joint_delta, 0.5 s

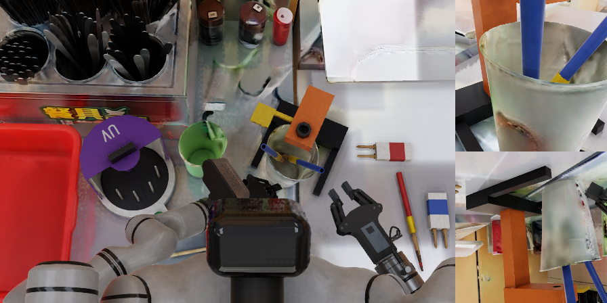R joints -56 115 -102 -90 -45 -68 -132, 218 -165 182, 86 50 -6, -50 86 8, 21. L joints 0 -116 138 88 134 22 -146, 270 -63 22, 41 -71 -58, -87 -50 0, 0. Camera -62 38 1220, 33 0 -95, -1 -100 0

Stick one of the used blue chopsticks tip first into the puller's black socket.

R516516495514498507491501 L495505506500504494493500
